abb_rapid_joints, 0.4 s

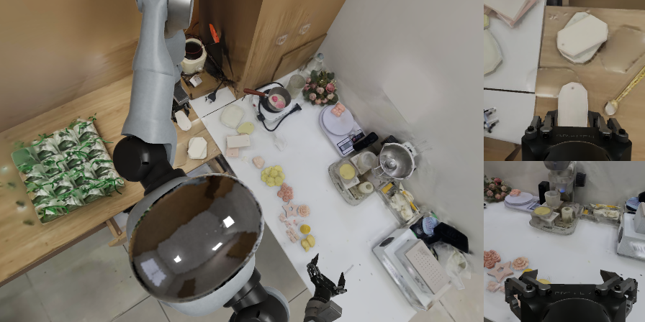R joints -121 73 71 134 20 -31 -37, 301 -348 154, 79 20 -58, 26 -97 1, 102. L joints 120 50 4 -111 -41 -20 0, 216 435 22, 0 -21 -98, -100 3 0, 50. Camera -5 -4 1174, 26 12 -96, 78 -61 14
T_ROB_R: MoveAbsJ [-120.7,72.9,71.4,134.2,19.8,-31.2,-37.0], vmax, fine, tool0;
T_ROB_R: g_MoveTo 101.8;
T_ROB_L: MoveAbsJ [120.4,50.0,4.0,-111.3,-41.0,-20.3,0.0], vmax, fine, tool0;
T_ROB_L: g_MoveTo 49.7;

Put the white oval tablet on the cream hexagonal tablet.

T_ROB_L: MoveAbsJ [114.7,53.3,8.3,-114.1,-41.4,-23.0,1.5], vmax, fine, tool0;
T_ROB_L: g_MoveTo 8.9;
